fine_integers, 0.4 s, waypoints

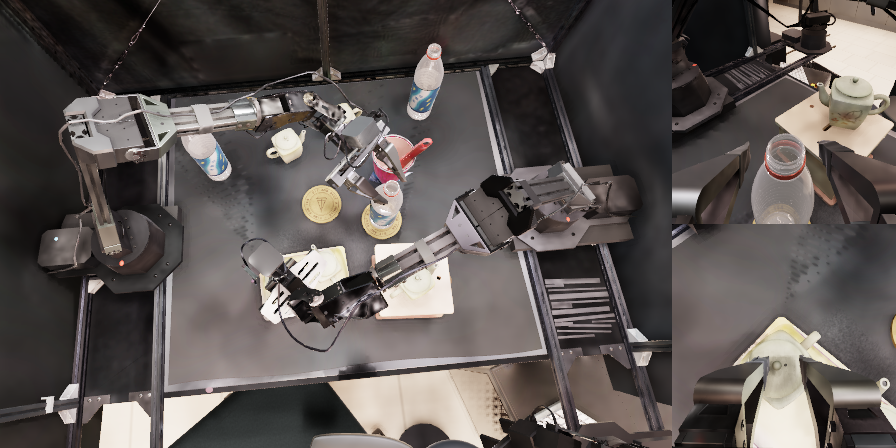R -106 145 98, 46 44 -77, 71 -71 3, 23. L 13 -98 214, -66 -65 -38, -70 71 0, 52. Camera -273 28 933, 30 -2 -95, -10 -100 -1
-10632,14532,9794,-25391,-10632,-9270,2299,1261,-9751,21367,7532,-18431,5119,5243

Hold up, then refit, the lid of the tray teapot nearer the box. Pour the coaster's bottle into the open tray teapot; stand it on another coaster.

-10560,13124,13990,-26004,-10037,-8435,2328,1258,-9745,21358,7544,-18429,5140,5260
